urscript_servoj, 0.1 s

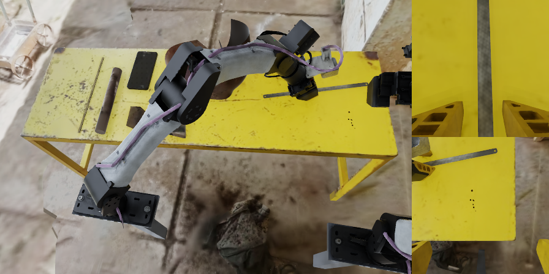R joints 1 69 62 -56 -2 -4, 284 -299 192, 44 5 -90, 9 -100 -1, 90. L joints -43 151 124 -29 19 25, 418 -158 14, 16 -60 -78, -96 -27 1, 32. Camera -114 -9 728, 42 16 -89, 18 -98 -9
servoj([0.0172, 1.2111, 1.0770, -0.9757, -0.0378, -0.0645]) # right
rq_move(11) # right
servoj([-0.7583, 2.6350, 2.1668, -0.5134, 0.3356, 0.4363]) # left
rq_move(167) # left

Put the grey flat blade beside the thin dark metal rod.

servoj([-0.7650, 2.6648, 2.1956, -0.4731, 0.3388, 0.4273]) # left
rq_move(170) # left
